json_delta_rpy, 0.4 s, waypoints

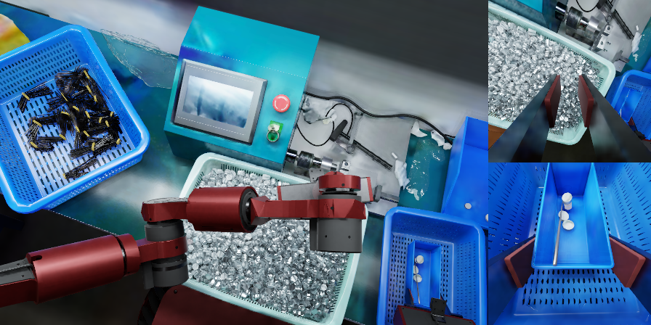R 386 -391 54, 67 8 -74, 14 -99 1, 66. L 463 -76 251, 21 3 -98, 41 -91 6, 20. Camera 173 -26 1096, 35 12 -93, 33 -94 0

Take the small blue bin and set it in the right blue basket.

{"right": {"position": {"x": -0.3, "y": 0.4, "z": -0.2}, "rotation": {"roll": 0.1, "pitch": 0.0, "yaw": -0.4}, "grip": 1.00}, "left": {"position": {"x": -0.6, "y": 1.6, "z": -4.6}, "rotation": {"roll": 0.4, "pitch": 0.1, "yaw": -0.1}}}
